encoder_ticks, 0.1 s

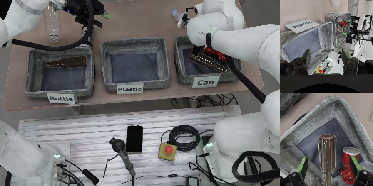R joints 6 -20 5 -147 3 127 -45, 407 -322 99, 0 0 -100, 84 -55 0, 87. L joints -38 -4 21 -120 -55 111 18, 469 77 243, -14 -78 -61, -11 -60 79, 66. Camera -188 -17 1033, 39 -3 -92, -7 -100 0
2121,1824,2111,380,2080,3495,1532,87,1615,1999,2285,680,1418,3314,2255,66

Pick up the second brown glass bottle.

2121,1825,2110,378,2080,3497,1531,87,1615,1998,2285,680,1418,3314,2255,66
